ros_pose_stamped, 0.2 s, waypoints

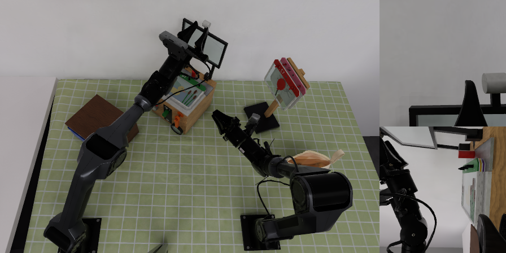R 362 -149 183, 79 61 -1, 0 -1 -100, 13. L 561 -78 369, 72 -56 42, -61 -79 1, 36. Camera -9 4 851, 44 -8 -90, -2 -100 7
right_pose: {position: {x: 0.3625, y: -0.1486, z: 0.1831}, orientation: {x: -0.638, y: 0.308, z: -0.315, w: 0.631}}
right_gripper: {position: 0.0132}
left_pose: {position: {x: 0.5610, y: -0.0785, z: 0.3693}, orientation: {x: 0.511, y: -0.172, z: 0.796, w: 0.276}}
left_gripper: {position: 0.0360}

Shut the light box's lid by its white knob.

right_pose: {position: {x: 0.3625, y: -0.1486, z: 0.1830}, orientation: {x: -0.638, y: 0.309, z: -0.315, w: 0.631}}
right_gripper: {position: 0.0145}
left_pose: {position: {x: 0.5628, y: -0.0934, z: 0.3705}, orientation: {x: 0.518, y: -0.181, z: 0.788, w: 0.281}}
left_gripper: {position: 0.0362}
